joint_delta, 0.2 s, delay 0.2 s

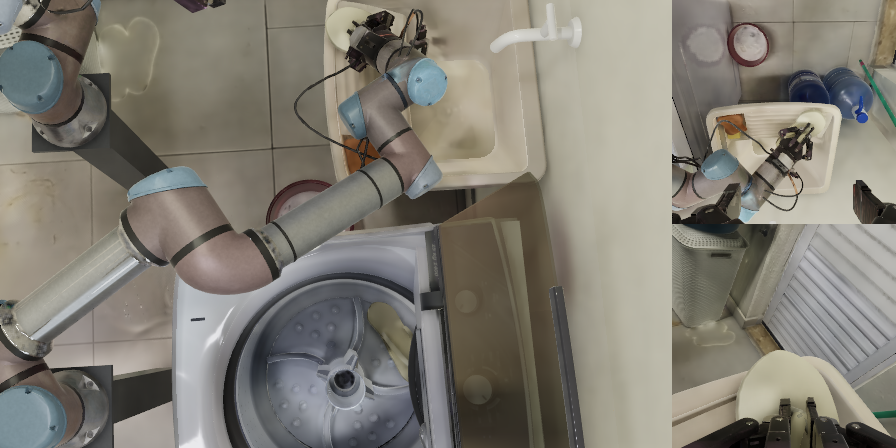R joints 121 -16 30 -106 -42 62, 601 440 724, -35 65 -68, 57 72 39, 15. L joints 72 -127 112 -103 -80 -15, 377 362 1133, 51 1 -86, 0 100 1, 88. Camera 523 -193 2177, 1 15 -99, 100 -6 0

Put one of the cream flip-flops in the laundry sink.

R500505498495500500485
